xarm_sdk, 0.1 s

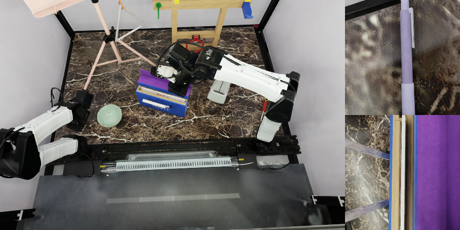R 197 -8 225, 19 42 -89, 93 -36 3, 14. L 152 456 14, 17 48 -86, 95 -31 1, 9. Camera -189 -3 878, 38 -1 -92, -4 -100 -1
right.set_servo_cartesian([197.3, -8.2, 225.0, 178.2, -27.2, 69.7])
right.set_gripper_position(128)
left.set_servo_cartesian([152.0, 455.7, 14.3, 179.1, -30.5, 72.5])
left.set_gripper_position(83)

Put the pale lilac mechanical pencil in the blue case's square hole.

right.set_servo_cartesian([197.3, -8.3, 225.0, 178.2, -27.2, 69.7])
left.set_servo_cartesian([153.9, 451.6, 55.5, 179.1, -30.1, 70.6])
left.set_gripper_position(0)
